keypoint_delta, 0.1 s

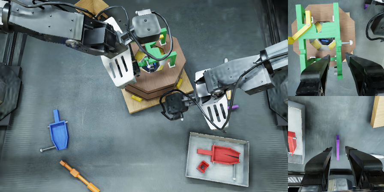R 190 673 199, 21 98 4, -16 0 99, 26. L -27 552 271, 44 88 15, 31 0 -95, 32. Camera 722, 0 94 33, 100 0 0

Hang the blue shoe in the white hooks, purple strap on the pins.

R500500500499500504501500496 L478468497501500488505500498
